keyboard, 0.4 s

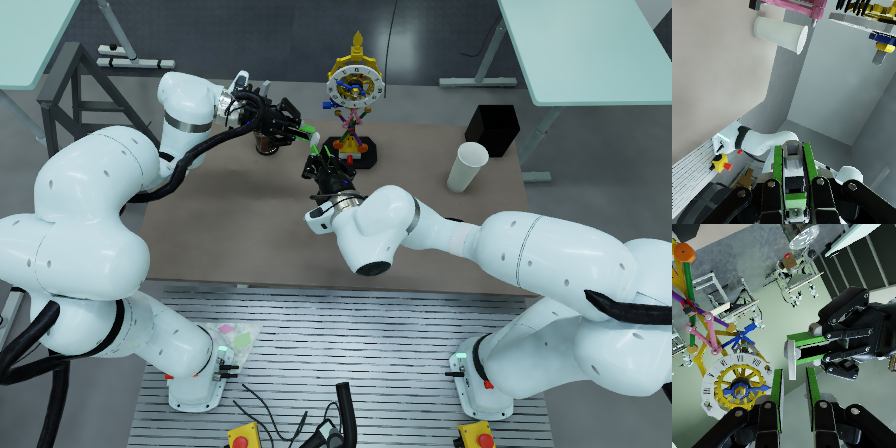R -30 743 562, -32 18 93, -87 -44 -22, 24. L -61 754 625, 93 34 -11, 36 -89 30, 20. Camera 1050, 1 90 44, 100 -1 0

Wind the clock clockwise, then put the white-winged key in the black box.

R> a4 f5 w21 i1 q1 L> x20
